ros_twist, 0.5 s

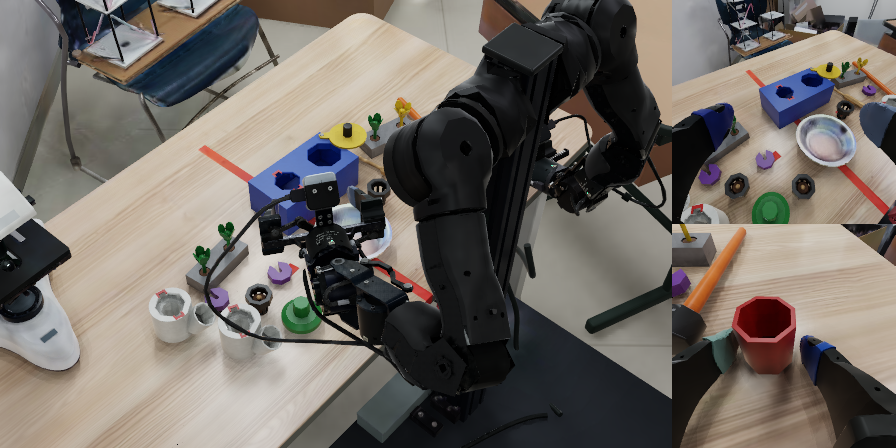R 179 -335 20, 91 -26 -33, -28 -96 0, 49. L 215 128 239, 79 -59 -20, -59 -80 2, 100. Camera -372 735 1126, 45 -50 -74, -74 -67 0

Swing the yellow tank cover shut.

right_twist: {linear: {x: -0.067, y: 0.018, z: 0.051}, angular: {x: -0.02, y: 0.02, z: -0.02}}
right_gripper: {position: 0.050}
left_twist: {linear: {x: 0.000, y: 0.000, z: 0.000}, angular: {x: 0.00, y: 0.00, z: 0.00}}
left_gripper: {position: 0.100}
